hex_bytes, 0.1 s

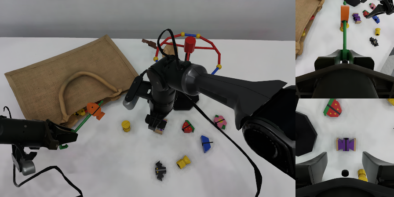R 24 622 341, -2 100 9, -39 7 -92, 64. L -216 584 264, 70 68 23, 64 -45 -62, 18. Camera 698, -2 84 54, 100 2 0

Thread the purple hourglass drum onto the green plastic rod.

8008008008008008005B6800800800800800800FE6
